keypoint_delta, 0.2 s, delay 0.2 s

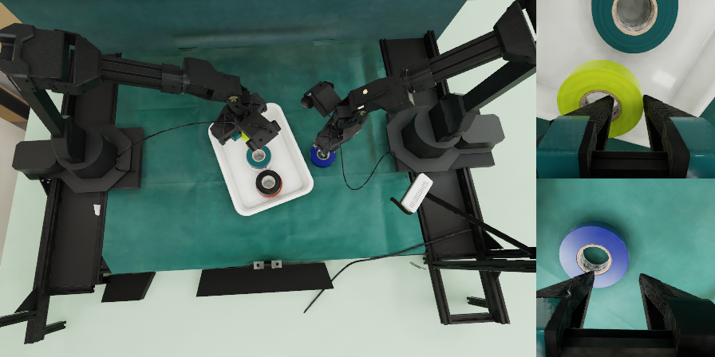R 174 748 318, -6 100 -1, 75 5 66, 41. L -78 734 345, 1 100 -1, -75 0 -66, 26. Camera 807, -1 96 28, 100 1 0

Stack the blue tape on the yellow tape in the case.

R496517500501502497508500503 L501529501516500518477501483
